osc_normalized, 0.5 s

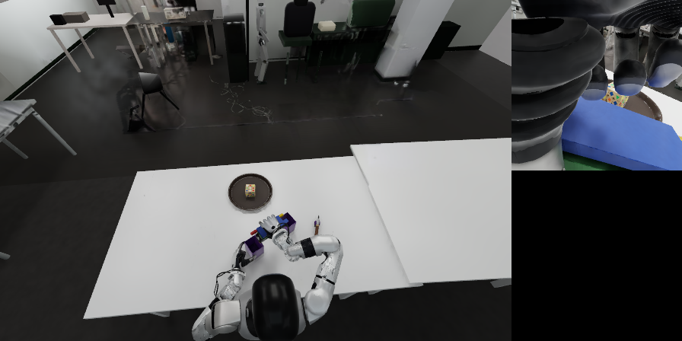R 314 -18 172, 17 -2 -99, -86 -50 -14, 54, tips -11 -70 134, -11 -137 131, 4 -79 86, 19 -84 84, 33 -87 74. L 263 68 60, 45 -80 -39, 87 49 0, 69, tips -18 59 138, -20 143 132, -1 79 85, 14 83 83, 28 83 77. Camera -73 42 1062, 64 -2 -77, -6 -100 -2

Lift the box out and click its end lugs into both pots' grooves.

[0.009, -0.014, -0.075, -0.100, -0.054, -0.006, 0.76, 0.000, 0.000, 0.000, 0.000, 0.000, 0.000, 0.000, 0.000, 0.000, 0.000, 0.000, 0.000, 0.000, 0.000, 0.000, 0.000, 0.000, 0.000, 0.000, 0.000, 0.000, 0.37, 0.000, 0.000, 0.000, 0.000, 0.000, 0.000, 0.000, 0.000, 0.000, 0.000, 0.000, 0.000, 0.000, 0.000, 0.000]
